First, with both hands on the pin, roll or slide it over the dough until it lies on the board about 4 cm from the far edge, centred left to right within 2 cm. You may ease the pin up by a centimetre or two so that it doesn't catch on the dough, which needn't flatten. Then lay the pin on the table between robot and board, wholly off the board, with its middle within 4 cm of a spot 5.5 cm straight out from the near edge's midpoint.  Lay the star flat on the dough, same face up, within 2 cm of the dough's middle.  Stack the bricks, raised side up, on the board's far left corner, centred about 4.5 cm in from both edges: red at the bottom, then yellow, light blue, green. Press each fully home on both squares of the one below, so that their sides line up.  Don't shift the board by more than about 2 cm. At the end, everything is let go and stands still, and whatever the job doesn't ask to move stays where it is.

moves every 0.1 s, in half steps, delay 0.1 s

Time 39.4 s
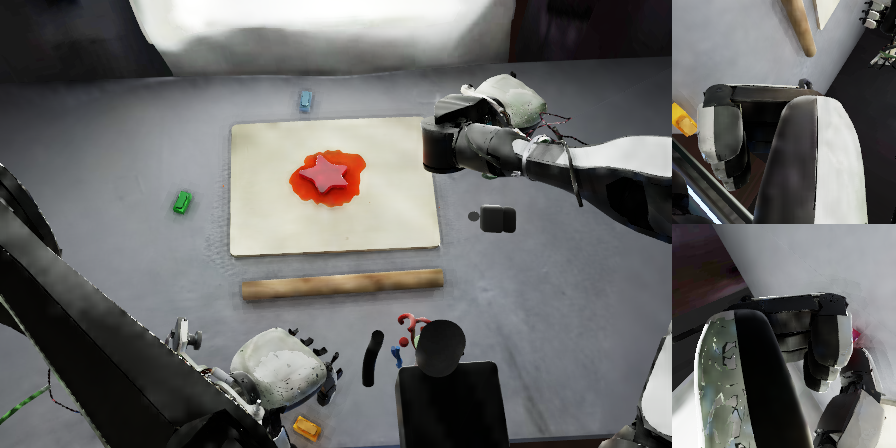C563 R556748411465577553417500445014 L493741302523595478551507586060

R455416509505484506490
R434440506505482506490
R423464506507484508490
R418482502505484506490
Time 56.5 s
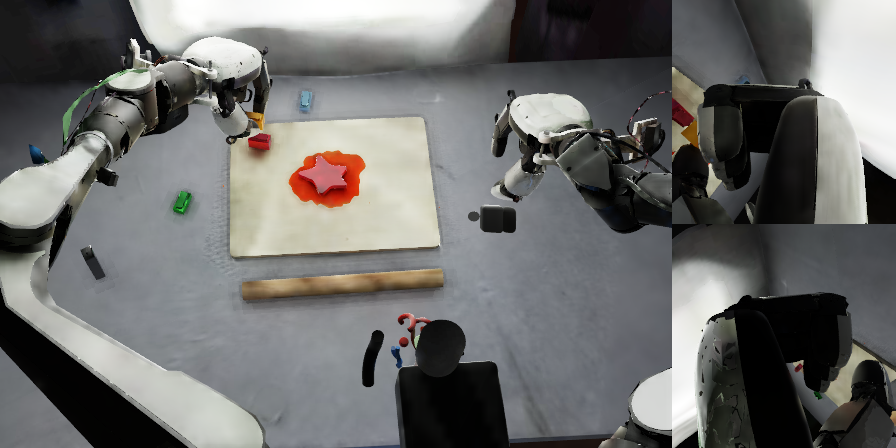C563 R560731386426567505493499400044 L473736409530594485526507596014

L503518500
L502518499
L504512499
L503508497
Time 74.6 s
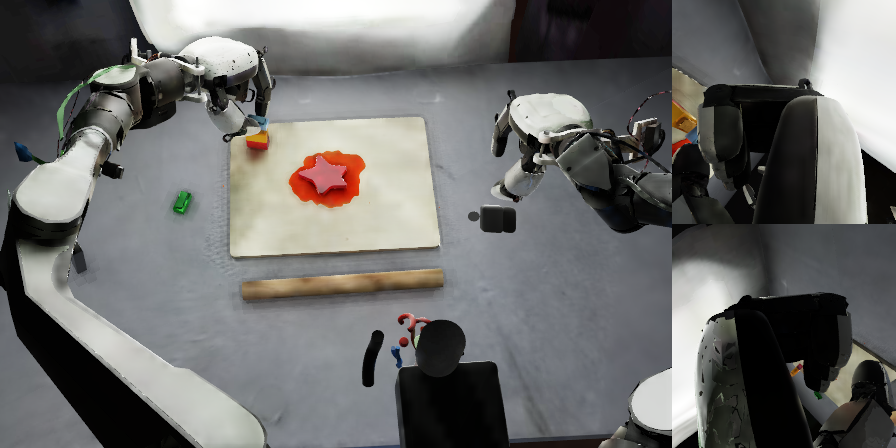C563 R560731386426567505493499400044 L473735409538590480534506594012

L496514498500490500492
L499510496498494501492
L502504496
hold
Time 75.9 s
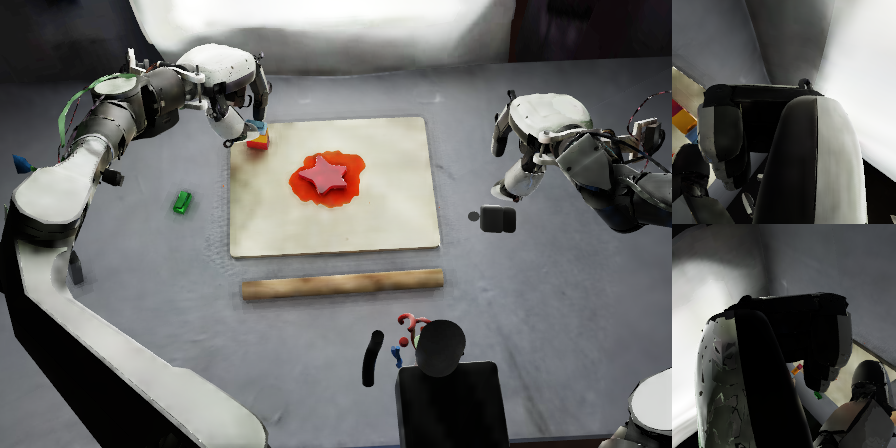C563 R560731386426567505493499400044 L472738409538591482530507595012

L500504500
L500506500
L500510500
L500514500496500501492
L500514497489500502492
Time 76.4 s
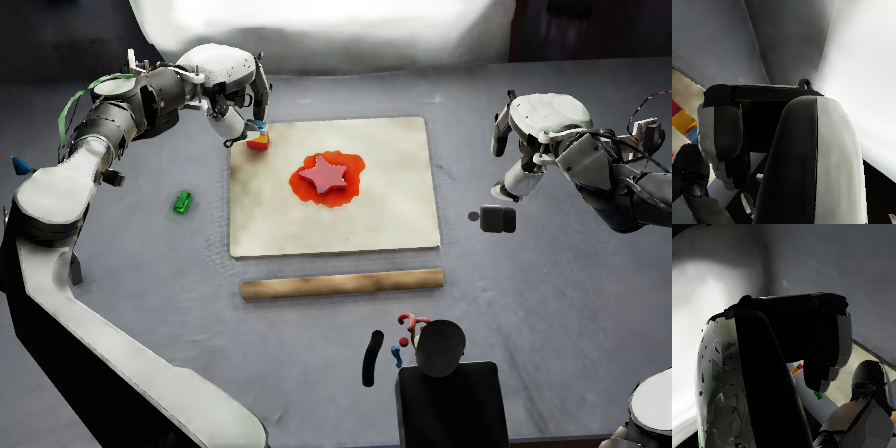C563 R560731386426567505493499400044 L472738409540590481529507595012

L500516497483502504492
L503512497495504507492
L503508500510504505492
L500504497508502501492
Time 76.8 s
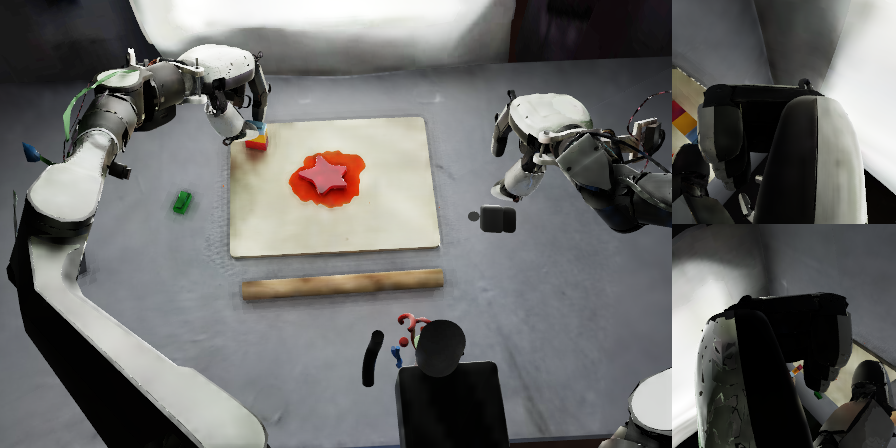C563 R560731386426567505493499400044 L472739410538590478530510595012

L499500496
hold
hold
hold
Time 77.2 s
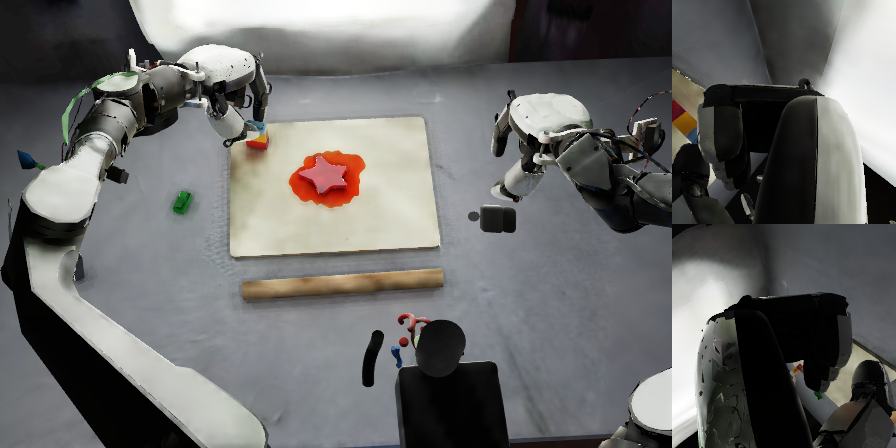C563 R560731386426567505493499400044 L472739409539590479530509595012

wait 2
L500500500501500502540
L500500500501500502540
L501500502500500500532
L501498502500500497520
L500476503499494498513
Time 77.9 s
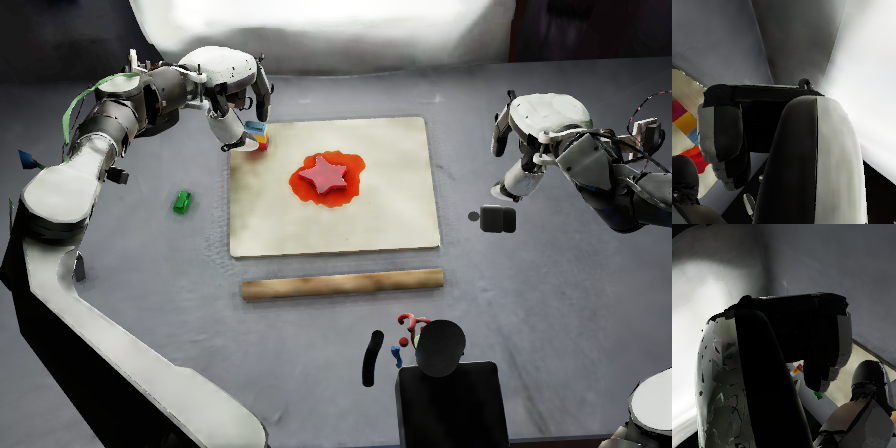C563 R560731386426567505493499400044 L472740408538590478530510595040

L498456501497490497509
L490448498497478497507
L480452496493466495506
L471464485490460498505
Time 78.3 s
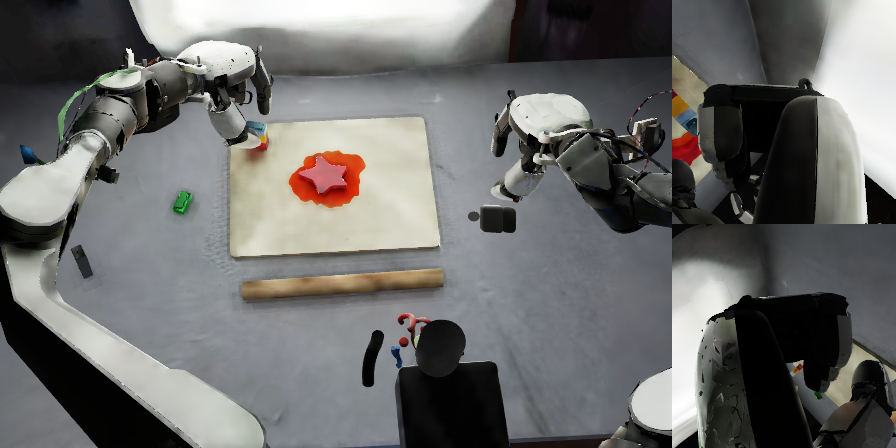C563 R560731386426567505493499400044 L473733407543588480518514597043

L465476480490460501500
L464482476490458501500
L461488476490458503500
L462490474491458502500
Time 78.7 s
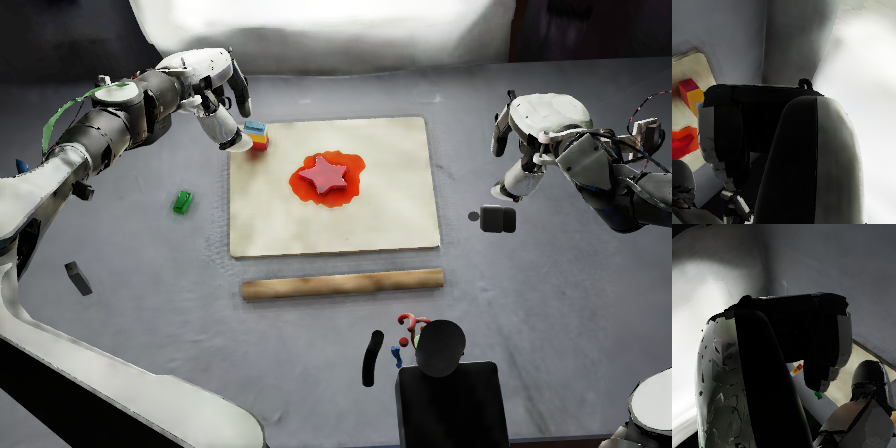C563 R560731386426567505493499400044 L466731402547587486487522597044

L464492473491458502500
L465494472494460502500
L465496472495460504500
L464498470497460508500
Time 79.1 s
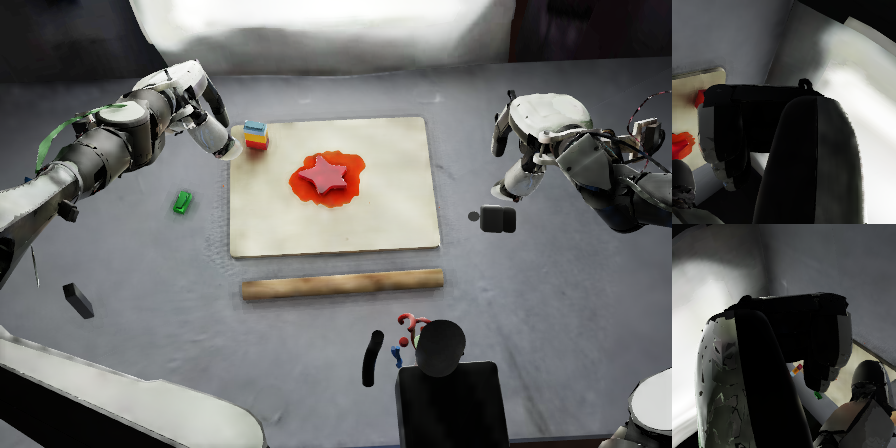C563 R560731386426567505493499400044 L461730398550587495465526590044

L464498470497458505500
L465498469500458506500
L463500469499460508500
L464502468501460510500
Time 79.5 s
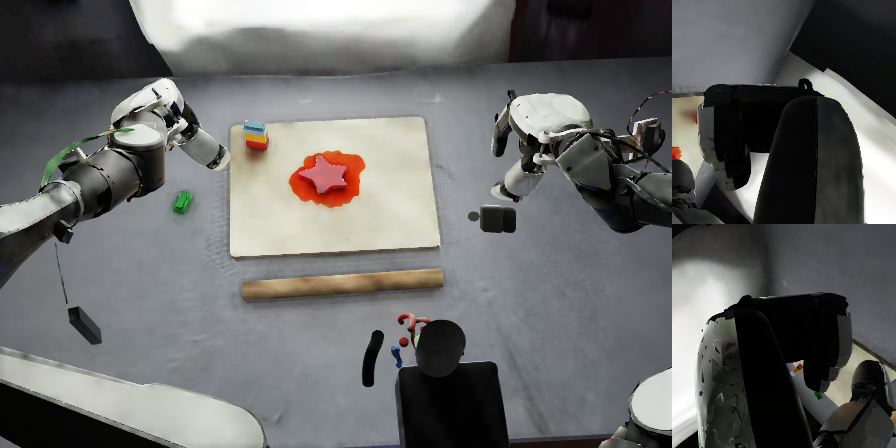C563 R560731386426567505493499400044 L455730393546589507440524576044

L465502469502458509500
L466506466503460510500
L467508465505462512500
L470520468503464516500
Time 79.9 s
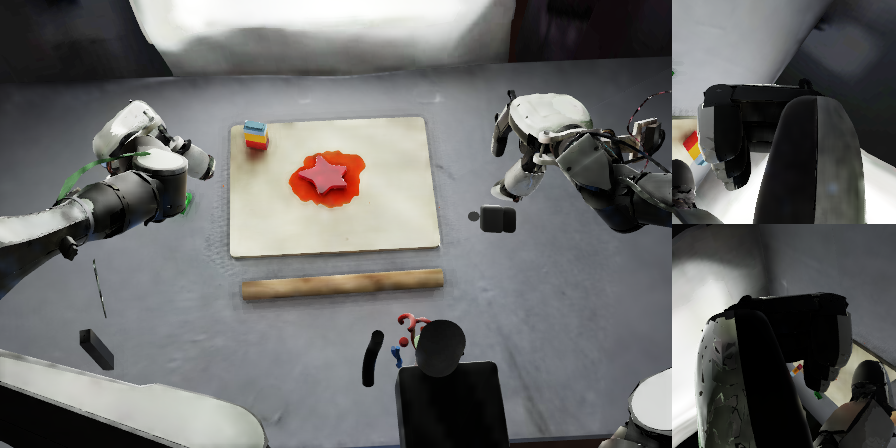C563 R560731386426567505493499400044 L447730387534591524417517554044

L474526473503466516500
L492524481501480510500
L504526486500490506500
L503526495500494503500
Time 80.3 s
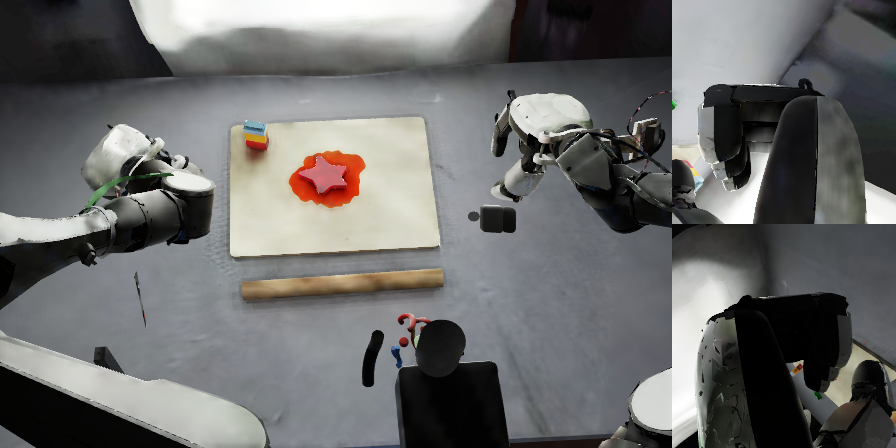C563 R560731386426567505493499400044 L445733384525592530410510543044

L502526496500494503500
L502522499
L499520498500496503500
L497520500501496504500
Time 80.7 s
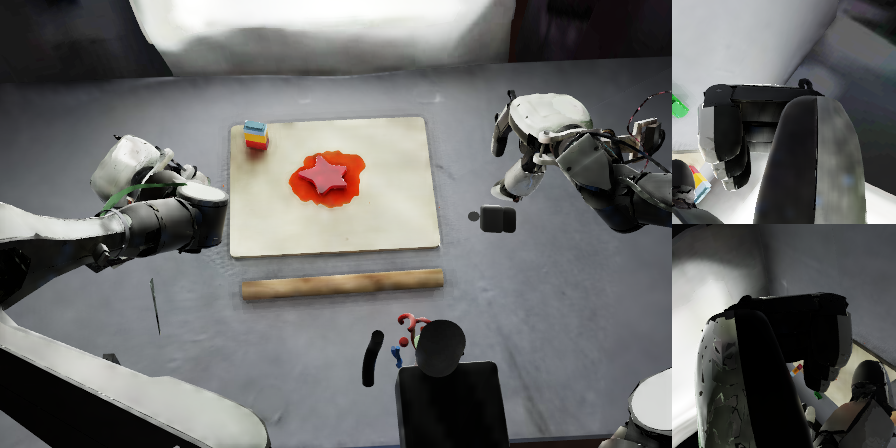C563 R560731386426567505493499400044 L446737384523592531409509541044

L497520500501494504500
L499516498
L500510500
L497504500
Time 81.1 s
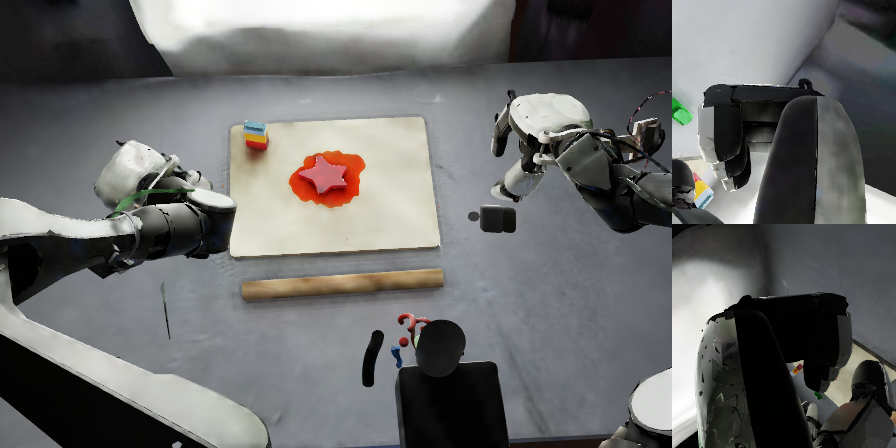C563 R560731386426567505493499400044 L446740384521592532408507539044

hold
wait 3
L497520503
L497534503500502500500
L500538500
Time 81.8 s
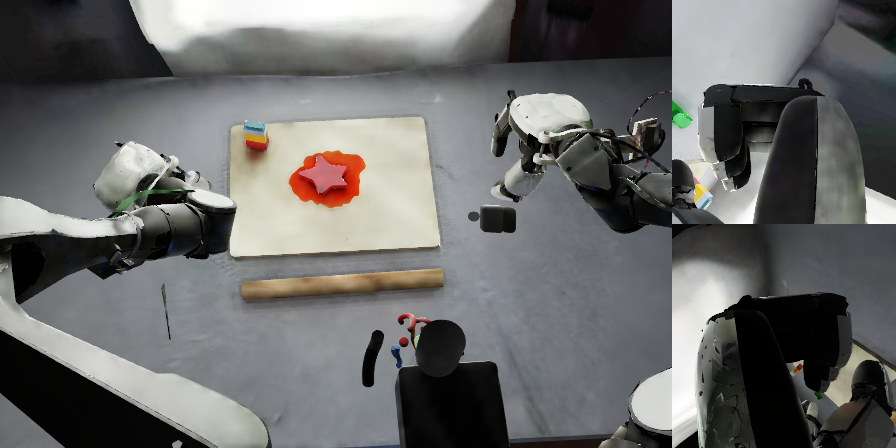C563 R560731386426567505493499400044 L444742384520592533408507538044

L503534497
L503530500
L503526500
L504522499
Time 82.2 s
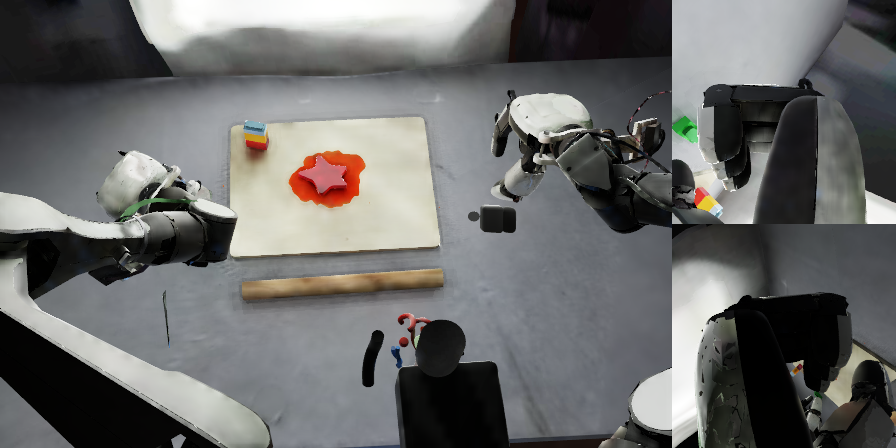C563 R560731386426567505493499400044 L444748384521592532408507539044

L504520499
L503518500
L502518499
L502514499
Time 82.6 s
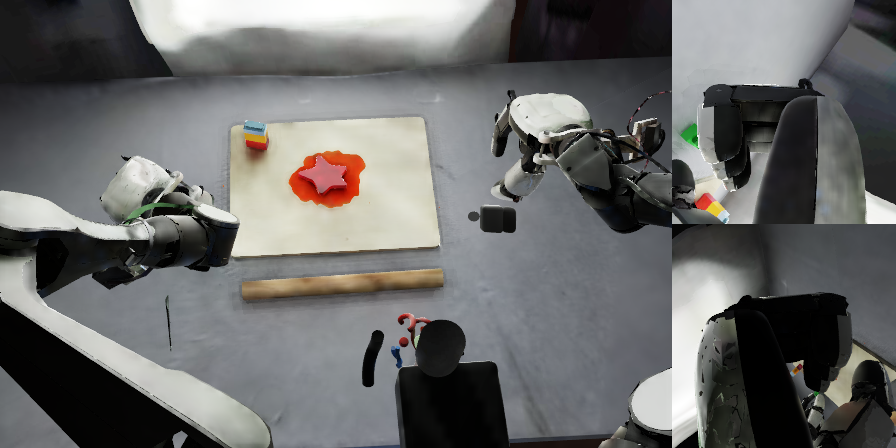C563 R560731386426567505493499400044 L444751384521592532408507539044

L502510499
L503508497
L503506497
L503506497
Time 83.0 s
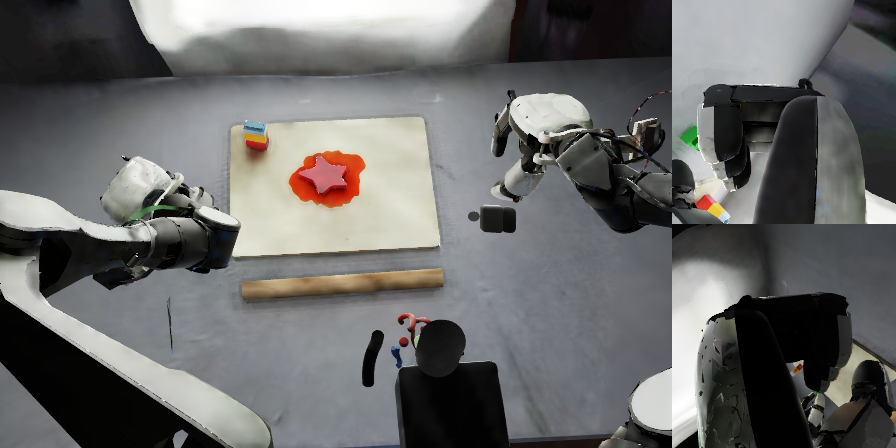C563 R560731386426567505493499400044 L444751385520592533408506539044

L503506497
L503506497
L503506497
L503506497
L503506497
L503506497
L503506497
L503506497
L503506497
L503506497497500500491
L503506497497500500491
L503506497499500498481
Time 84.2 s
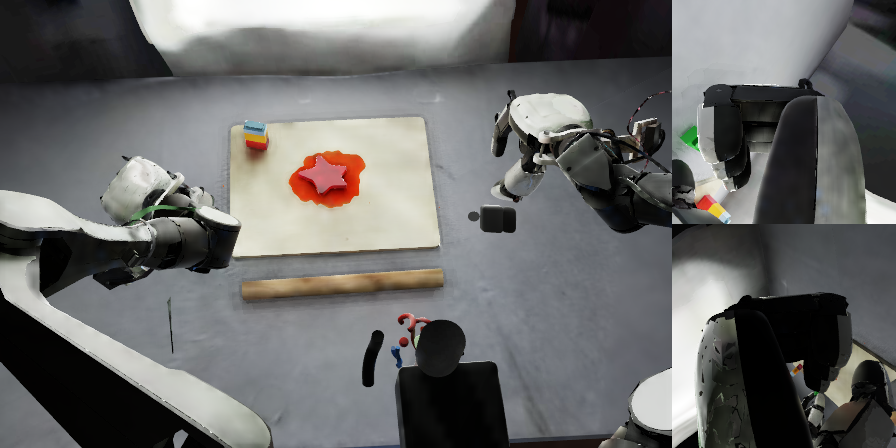C563 R560731386426567505493499400045 L444751385519592533408505539036

L505506496497500497481
L506504495497500497481
L506502498499500498485
L506500498500500500488
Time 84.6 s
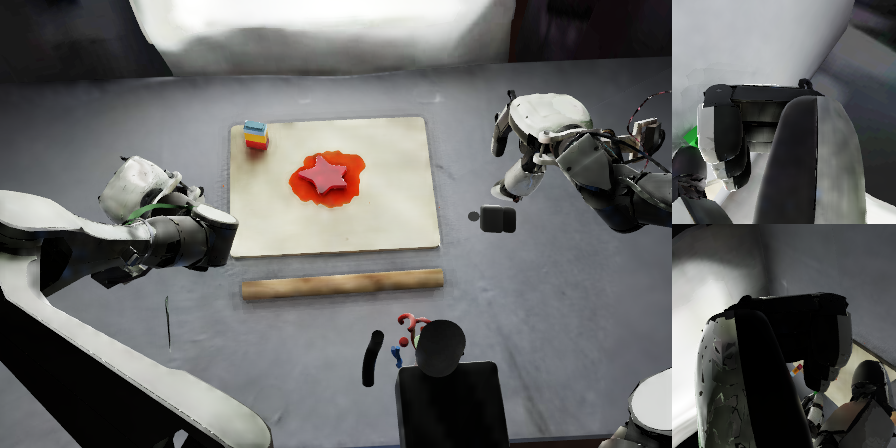C563 R560731386426567505493499400045 L443751385520593532408506539012

L506500498500500500491
L506500498500500500495
L506500498499500498495
L506500498500500497495
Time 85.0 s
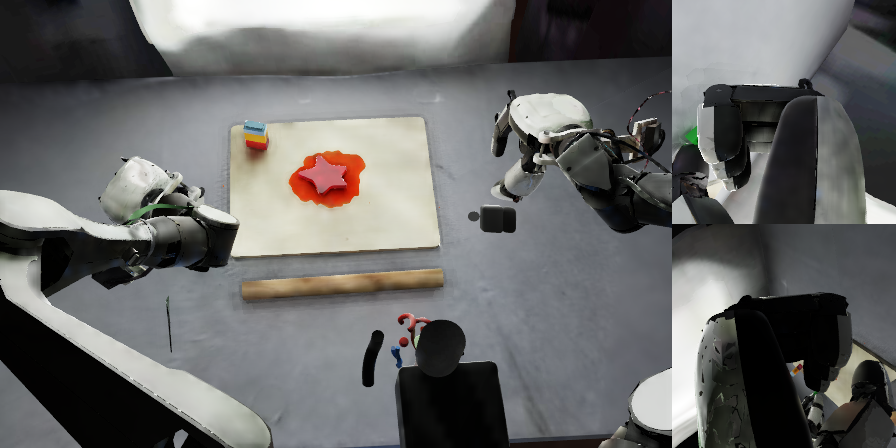C563 R560731386426567505493499400045 L443751385519593532408506539012

L504500499
L504500499
L506500498
L506500498
L506500498
L506500498
L506500498
L506500498
hold
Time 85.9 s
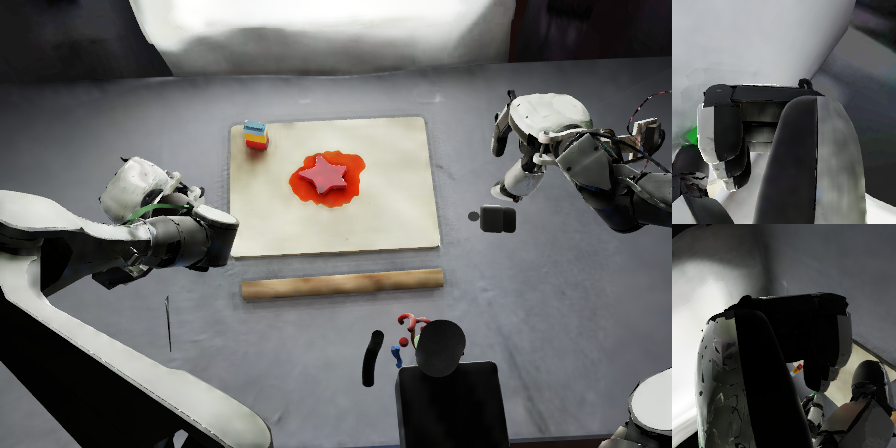C563 R560731386426567505493499400045 L444751385520592533408506539012

hold
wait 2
L500474500
L500448500
L497432505496512495492
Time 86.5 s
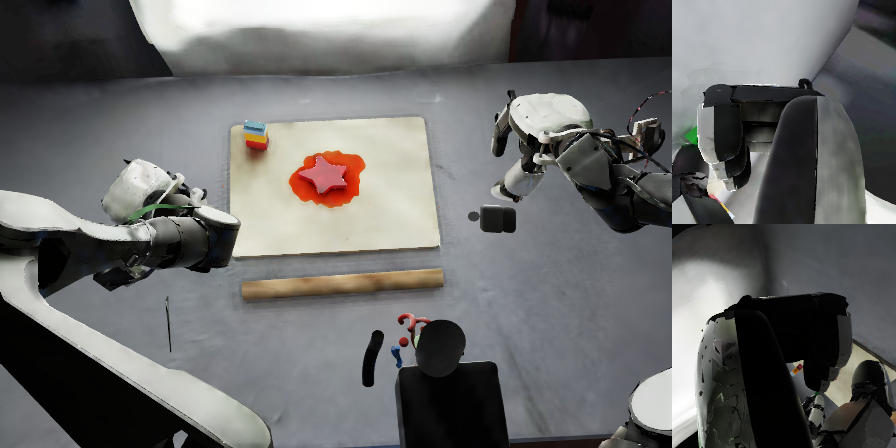C563 R560731386426567505493499400045 L447750383523593529409510540012

L486426515495524491492
L486428523497530490492
L491432526498532489492
L502444533501534489492
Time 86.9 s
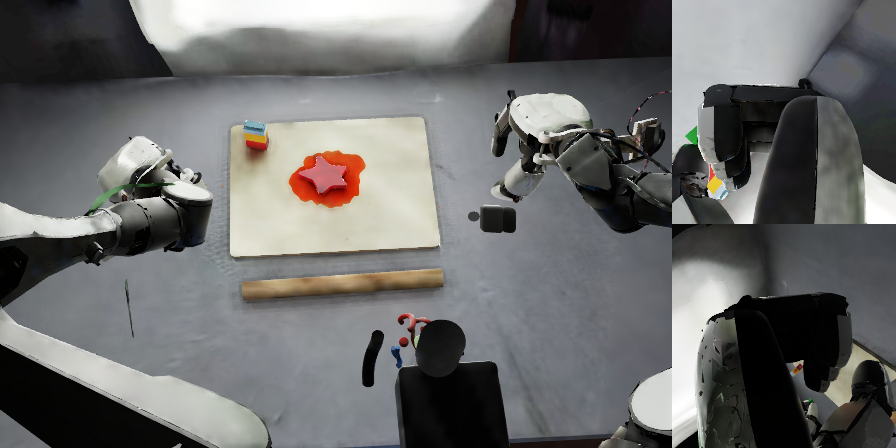C563 R560731386426567505493499400045 L448739385534593516421519558012

L509454538502534490492
L513466539502536493492
L515472542502536493492
L515478542502538496492
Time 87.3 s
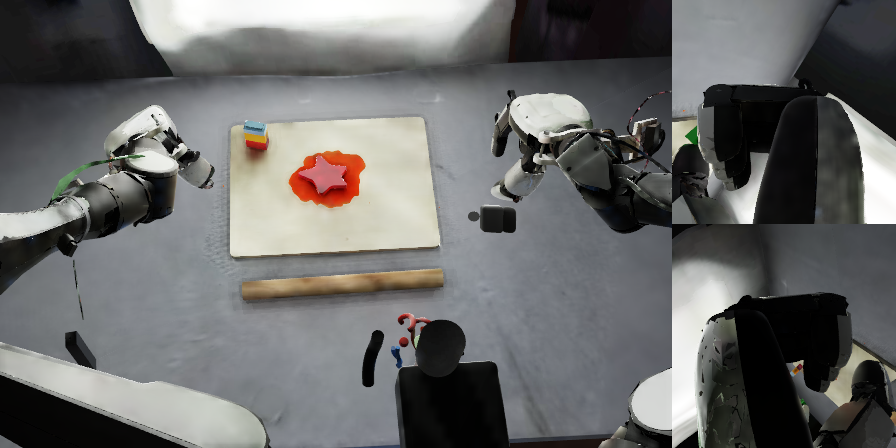C563 R560731386426567505493499400045 L455734389543590503442525577012

L518480542505538496492
L522484541507538496492
L523486539506538498492
L521488537507538499492
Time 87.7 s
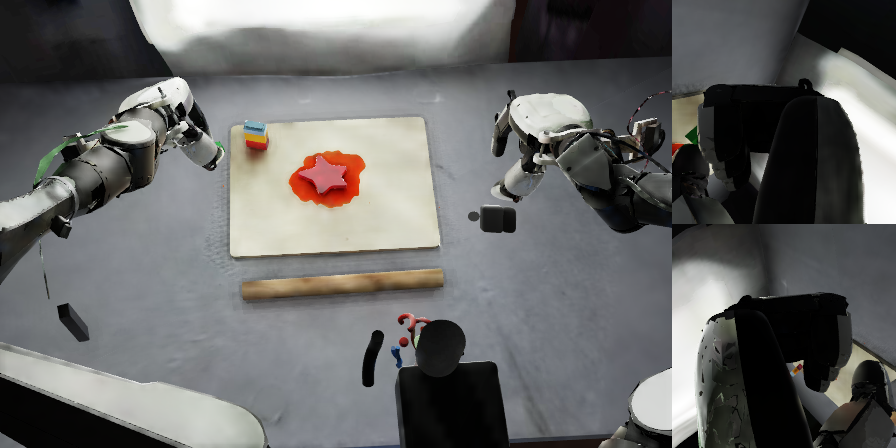C563 R560731386426567505493499400045 L460731395544590492467524591012

L524486540510536497492
L523488539511538501492
L521490537513540502492
L521492537513538502492
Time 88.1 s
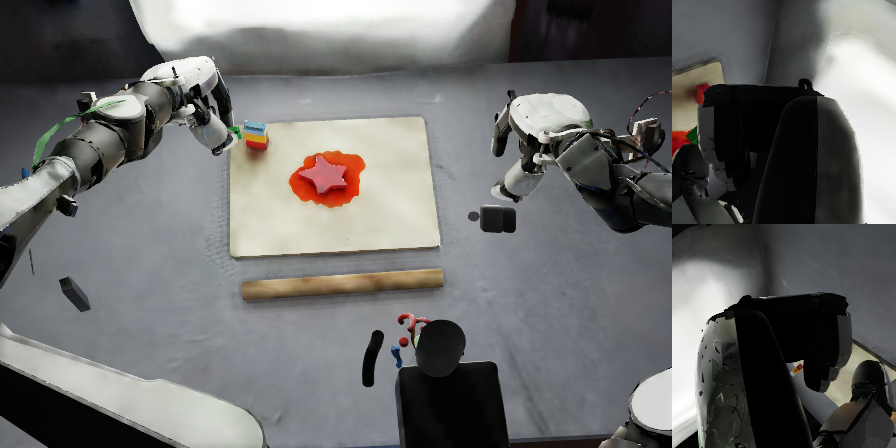C563 R560731386426567505493499400045 L465729401541590486493519598012

L524492537513536500492
L515494527509520498492
L512500524508518501492
L511504522510520502492
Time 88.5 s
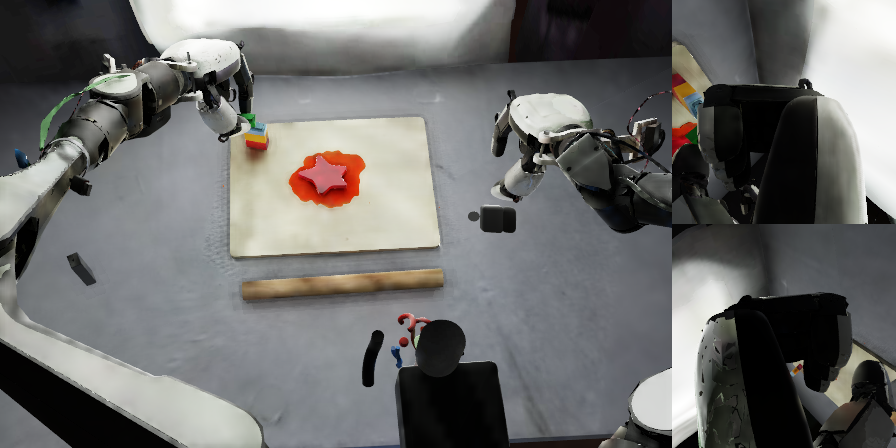C563 R560731386426567505493499400045 L470728405539591483514512598012

L509504526510520502492
L506502519506512500492
L499508511503506503492
L494512508502504506492
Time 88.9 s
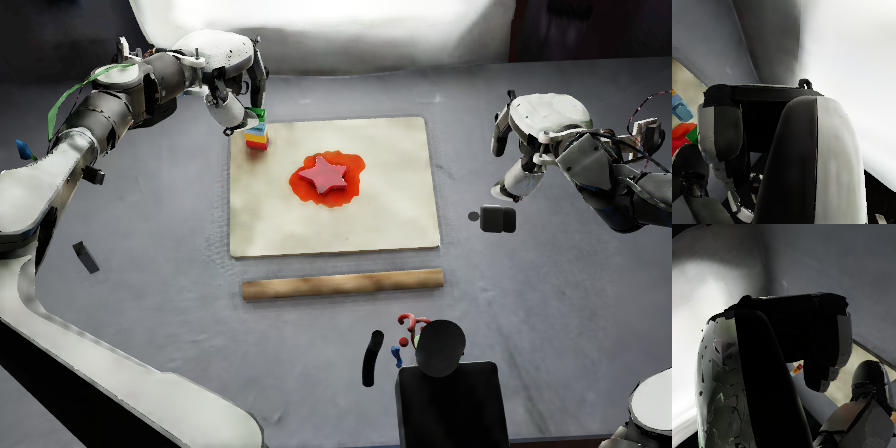C563 R560731386426567505493499400045 L473729408538591483524508597012

L488516508502504506492
L488516508503504503492
L488518508503504503492
L490514506
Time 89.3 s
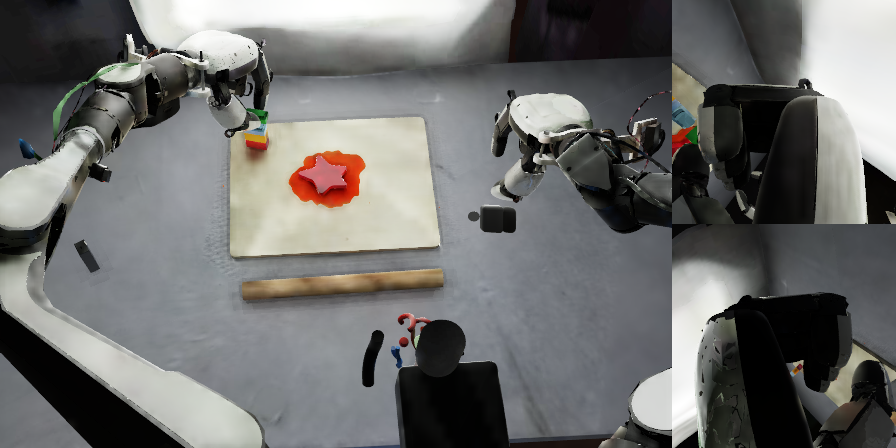C563 R560731386426567505493499400045 L473731408535592483529507596012

L491508505
L488504505
L487502506
L484500506
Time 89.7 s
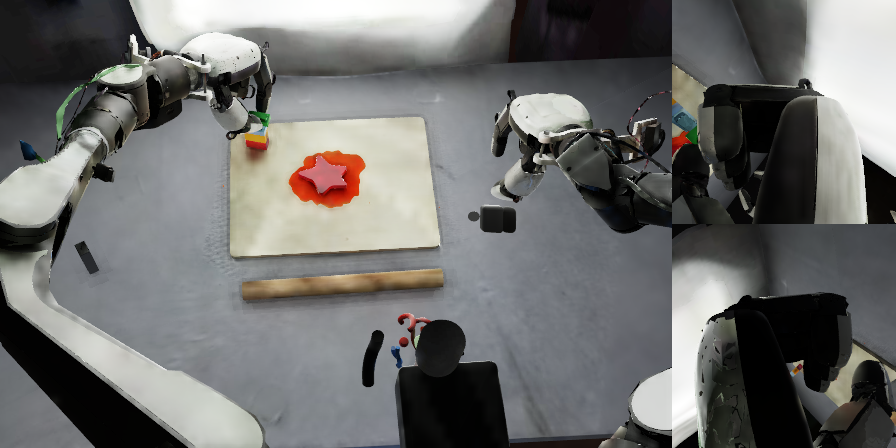C563 R560731386426567505493499400045 L474732408535592483530507595012

L485500505
L485500505
L487500506
L487500506
L487500506
L487500506
L487500506
L485500505
L485500505
L484506506
L483512504
L480516504
L483512504
L485508505
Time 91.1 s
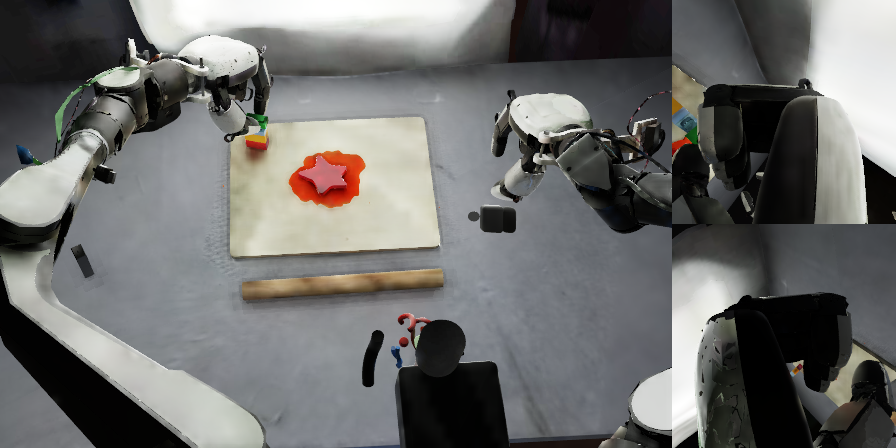C563 R560731386426567505493499400045 L473734408535592483530507595012

L485504505
L487502506
L487500506
L485500505
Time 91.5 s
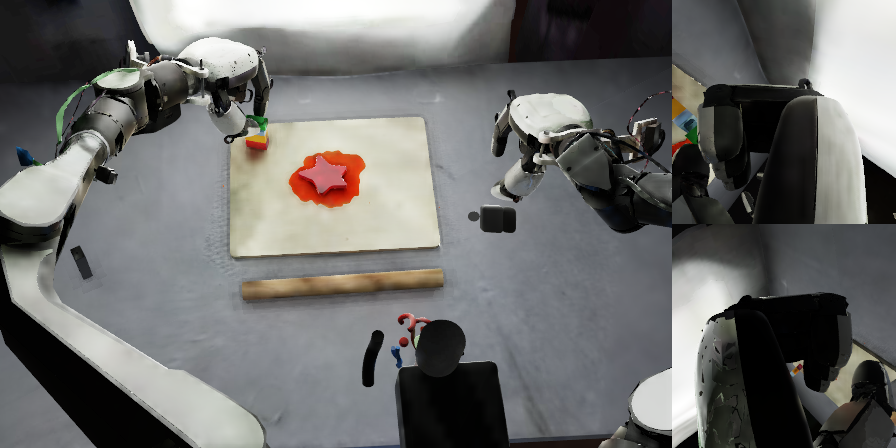C563 R560731386426567505493499400045 L473735408535592483530507595012

L485500505
L487500506
L487500506
L487500506
L485500505
L485500505
L487500506
L487500506
L485506507
L481510508
L481510508
L485506507
L487504506
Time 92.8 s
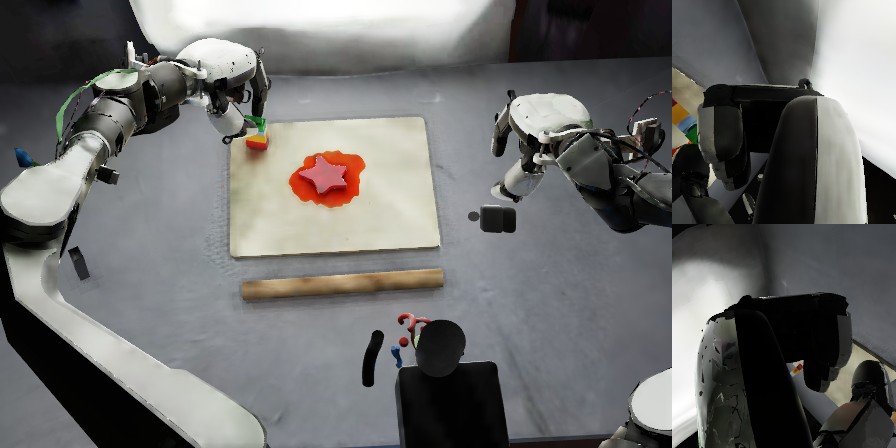C563 R560731386426567505493499400045 L472736409535592483529507595012

L488502505
L485502505
L485502505
L485502505
L485502505
L487502506
L485502505
L487502503
L487502503
L485502505
L485502505
L485504505
L485506505
L485510505498498504492
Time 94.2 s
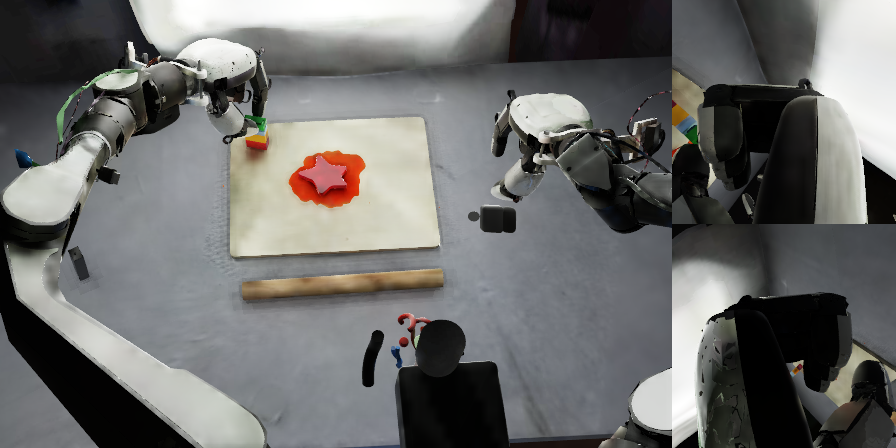C563 R560731386426567505493499400045 L472736409536592483529506595012

L487514503497498505492
L489516502491500508492
L487514500484500509492
L485508505497500508492
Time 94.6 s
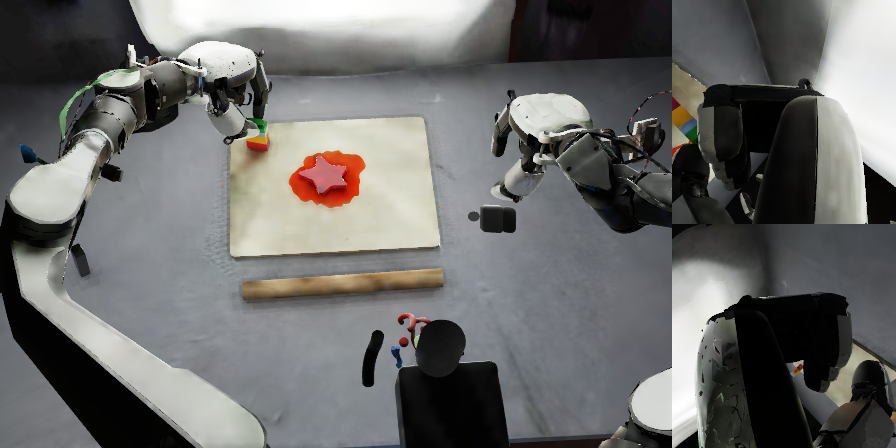C563 R560731386426567505493499400045 L472737409536590476529513595012

L487508506512502508492
L487504503510498505492
L487502500
L486502502
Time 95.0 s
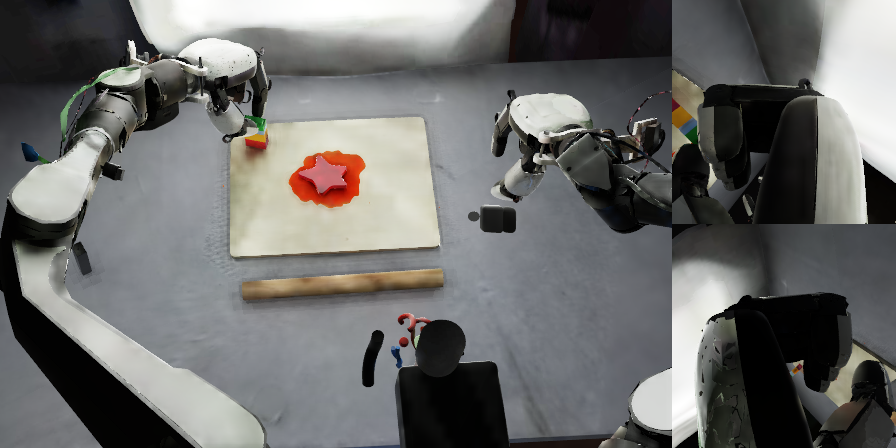C563 R560731386426567505493499400045 L472737409535592480529509595012

L487502503
L487502503
L487502503
L487502503
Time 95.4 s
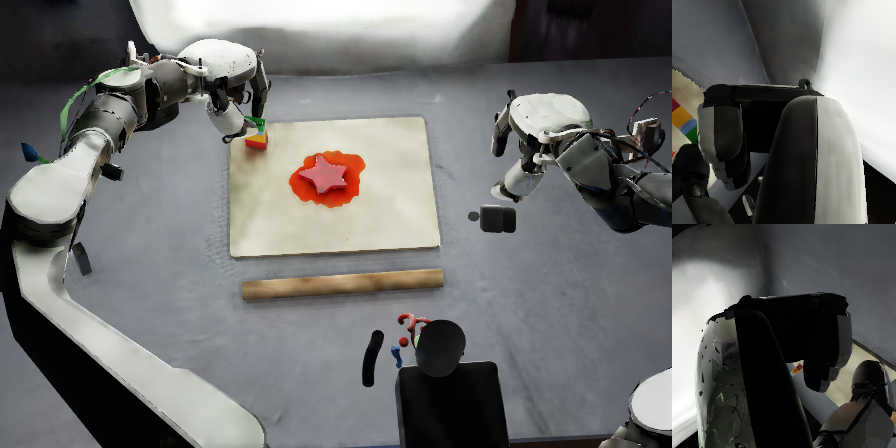C563 R560731386426567505493499400045 L472737409535592480529509595012

L487502503
L489502502
L491502502
L491502502
L491502502
L493502501
L496504501
L493502501
L493502501
L493502501
L494502502
L494502502
L493502501
L494502502501500502538
L493500504501498502538
L494500502500498500530
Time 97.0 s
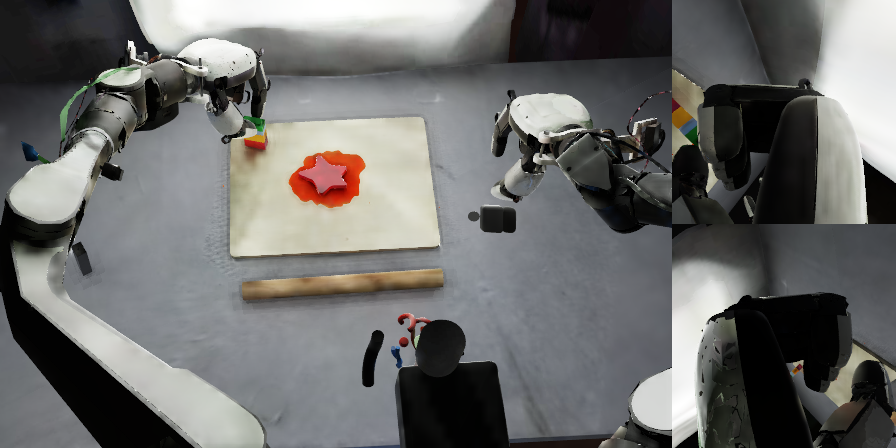C563 R560731386426567505493499400045 L471737409533592481529509595026

L497498503500498500518
L498478501500500500511
L498456501499500498508
L487438488502500499506
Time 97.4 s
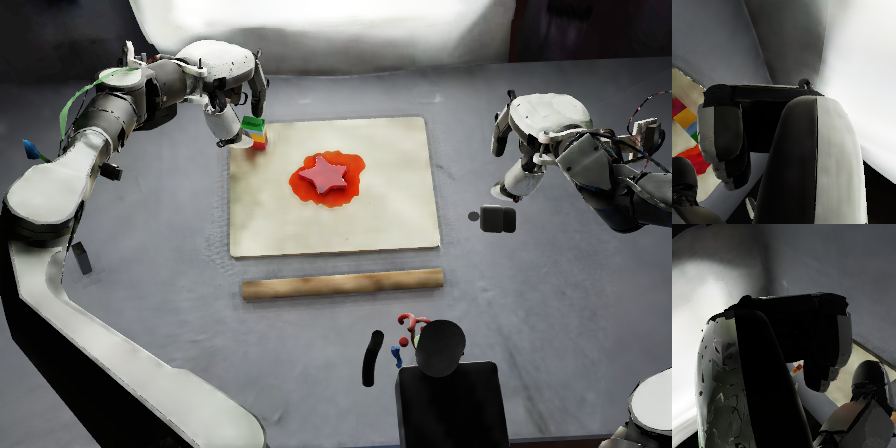C563 R560731386426567505493499400045 L471735409533592479529511595039

L475432474504500499505
L460450453503498500505
L448468442503496500505
L450482442502496499505
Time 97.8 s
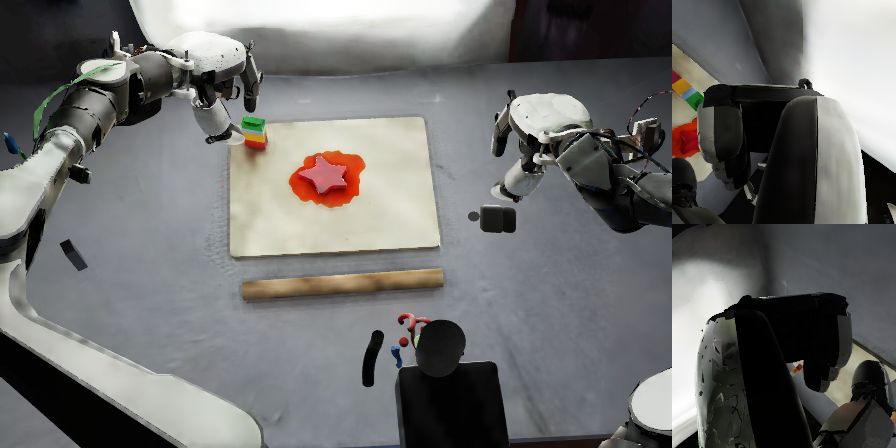C563 R560731386426567505493499400045 L467726401532593481530509595040

L451488440
L452490435
L458490439
L455490438
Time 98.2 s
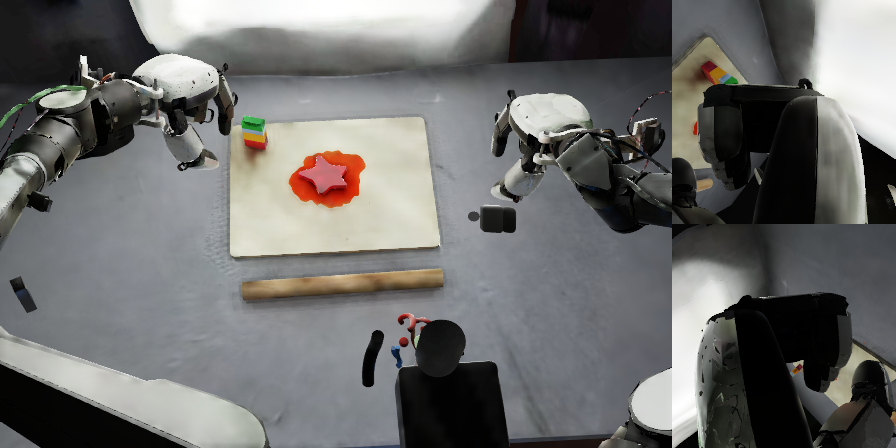C563 R560731386426567505493499400045 L458725389533593482530508595040

L455490441
L459492443
L470492462
L477494470
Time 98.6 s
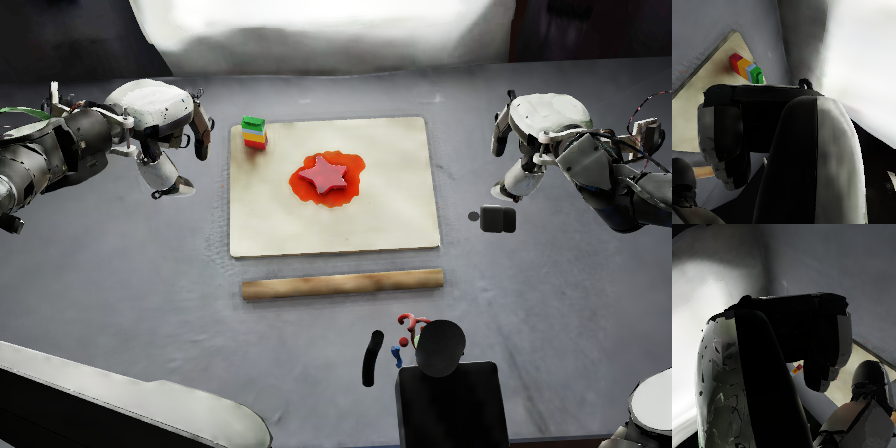C563 R560731386426567505493499400045 L452725381533593481529509595040

L479494473
L481496472
L483494477
L486494483
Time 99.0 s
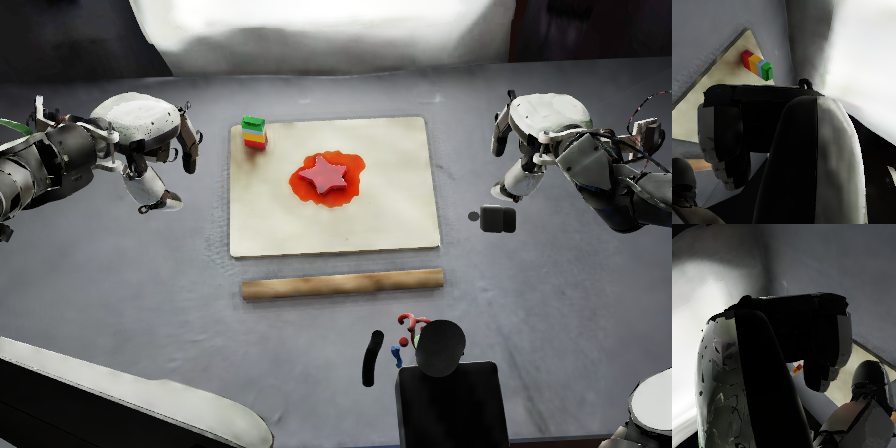C563 R560731386426567505493499400045 L449724376533593481529509595040

L488496486
L490496485
L490496485
L491496487
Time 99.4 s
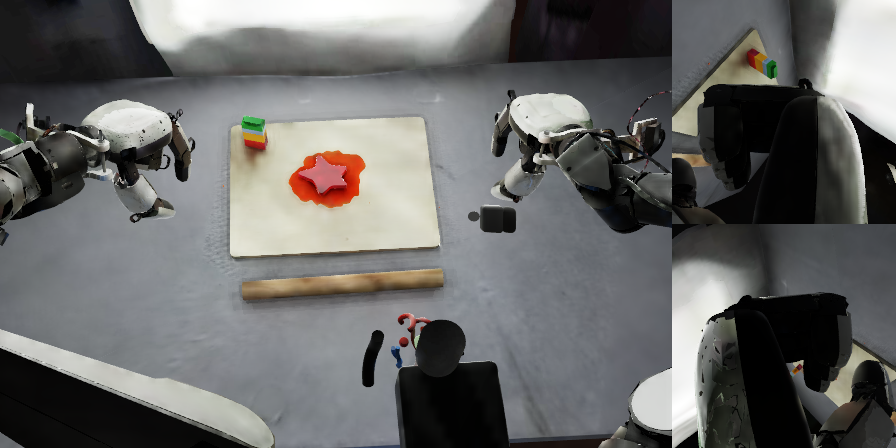C563 R560731386426567505493499400045 L448724373533593481529509595040

L493496492
L495496497
L497496500
hold
